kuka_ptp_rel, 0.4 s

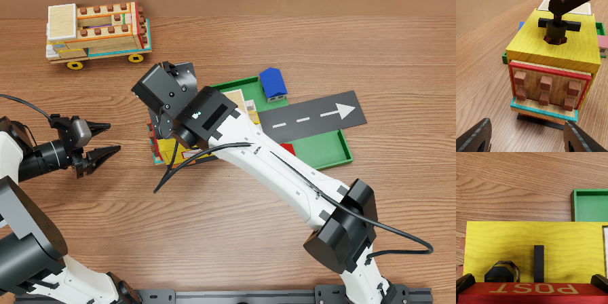R joints 51 124 122 -62 17 33, 369 116 201, 51 14 -85, 23 -97 -2, 83. L joints 33 107 69 -67 70 106, 332 276 159, 44 -84 -32, -89 -46 -1, 53. Camera 31 40 899, 34 -1 -94, -2 -100 0

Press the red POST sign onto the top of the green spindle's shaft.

R: PTP_REL {A1 0.07, A2 0.08, A3 0.06, A4 -0.03, A5 0.03, A6 0.07}
R: GRIP(42.0)
L: GRIP(54.1)
